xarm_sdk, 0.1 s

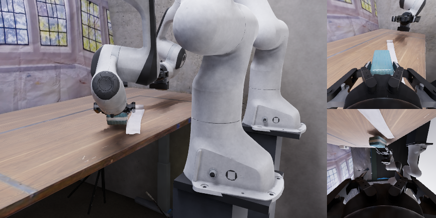R 469 -154 177, -13 99 1, -99 -13 0, 85. L 439 72 70, 53 -74 -43, -81 -58 0, 69. Camera -218 846 313, 50 -84 -23, -86 -51 0
right.set_servo_cartesian([468.7, -154.5, 177.4, -20.7, 89.6, 77.0])
right.set_gripper_position(849)
left.set_servo_cartesian([439.3, 72.0, 69.9, -179.7, -64.7, -54.8])
left.set_gripper_position(685)

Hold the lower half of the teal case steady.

right.set_servo_cartesian([468.6, -154.5, 177.2, -21.6, 89.7, 76.2])
right.set_gripper_position(850)
left.set_servo_cartesian([438.6, 71.7, 57.9, -180.1, -64.9, -54.2])
left.set_gripper_position(285)
